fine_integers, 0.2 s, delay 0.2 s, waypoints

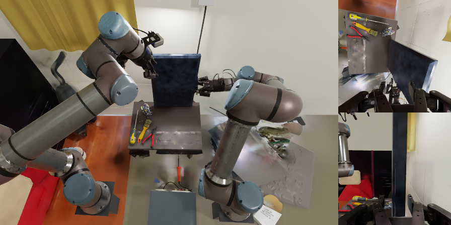R 592 -140 199, -3 99 -13, 100 3 0, 50. L 444 59 476, 37 -30 -88, 93 16 34, 50. Camera -151 -25 1044, 55 2 -83, 4 -100 0
59191,-13967,19893,-12770,-13169,-11230,4985,44407,5890,47550,17690,19568,359,4980

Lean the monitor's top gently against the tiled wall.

59373,-13681,19878,-12877,-13176,-11185,1017,44330,5907,47410,17741,19608,341,5031
